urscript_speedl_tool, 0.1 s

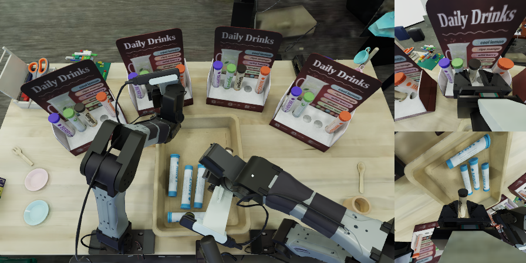R 53 733 189, -19 95 24, -89 -27 37, 26. L -146 725 552, -32 25 91, 95 10 30, 39. Camera 844, -1 90 43, 100 2 0

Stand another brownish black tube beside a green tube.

speedl(in_tool([-0.061, 0.008, -0.037, -0.39, -0.17, 0.59]), a=5) # right
rq_move(229) # right
speedl(in_tool([0.000, 0.000, 0.000, 0.00, 0.00, 0.00]), a=5) # left
rq_move(147) # left
